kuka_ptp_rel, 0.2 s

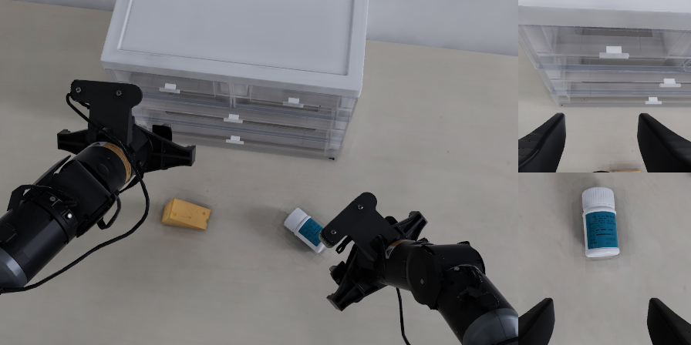R joints 17 92 -51 17 34 -40, 298 -121 99, 26 29 -92, 78 -62 2, 65. L joints -28 88 -62 28 31 -43, 398 180 211, 68 -3 -73, -1 -100 3, 50. Camera 99 -13 882, 36 5 -93, 14 -99 0

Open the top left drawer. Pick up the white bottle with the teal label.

R: PTP_REL {A1 0.10, A2 3.39, A3 -2.71, A4 1.48, A5 0.53, A6 -3.34}
R: GRIP(64.4)
L: PTP_REL {A1 -0.05, A2 2.28, A3 -2.16, A4 0.56, A5 0.13, A6 -0.30}
